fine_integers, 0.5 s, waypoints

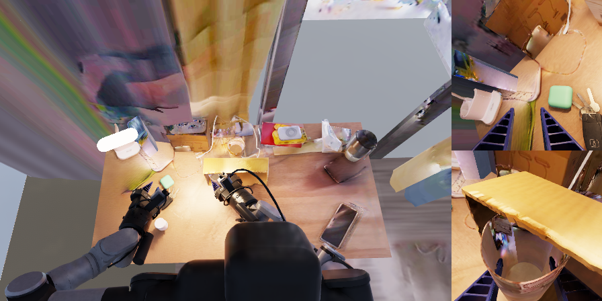R 442 87 66, 72 57 -40, 64 -77 5, 52. L 373 320 177, 84 -16 -53, -50 -63 -60, 30. Camera 67 40 1239, 39 1 -92, -2 -100 -2
44176,8650,6626,-22271,-8451,-14937,5165,37312,32021,17718,-22287,11755,-13442,3019

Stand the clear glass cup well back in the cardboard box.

44926,8558,6317,-22353,-8252,-14923,6868,37313,32030,17717,-22274,11774,-13437,3040
